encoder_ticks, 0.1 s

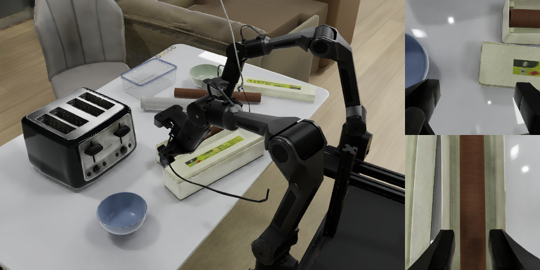R joints 17 110 -87 22 55 -64, 390 -95 104, 11 39 -91, 96 -27 0, 30. L joints -14 84 -63 0 48 -5, 325 201 175, 46 -12 -88, -26 -97 -1, 71. Camera -233 948 939, 43 -67 -60, -84 -54 0
2246,3301,1056,2303,2678,1324,30,1885,3006,1327,2053,2598,1995,71

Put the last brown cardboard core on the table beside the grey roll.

2245,3315,1071,2310,2651,1310,37,1885,3006,1327,2053,2598,1995,70
